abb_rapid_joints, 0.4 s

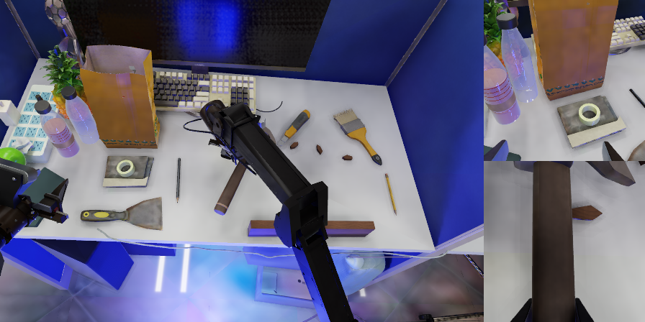R joints 27 144 136 -79 25 51, 473 -131 60, 24 -34 -91, -43 -88 21, 27. L joints 16 57 35 -2 33 14, 335 299 201, 88 -33 -34, -35 -94 0, 61. Camera 0 -5 846, 50 -12 -86, -7 -99 10
T_ROB_R: MoveAbsJ [27.3,143.5,136.5,-78.9,24.9,51.2], vmax, fine, tool0;
T_ROB_R: g_MoveTo 26.8;
T_ROB_L: MoveAbsJ [16.0,56.8,35.3,-1.8,33.2,14.5], vmax, fine, tool0;
T_ROB_L: g_MoveTo 61.5;

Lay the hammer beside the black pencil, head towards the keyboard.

T_ROB_R: MoveAbsJ [38.0,148.0,140.6,-69.2,27.4,35.1], vmax, fine, tool0;
T_ROB_R: g_MoveTo 0.0;
T_ROB_L: g_MoveTo 61.0;
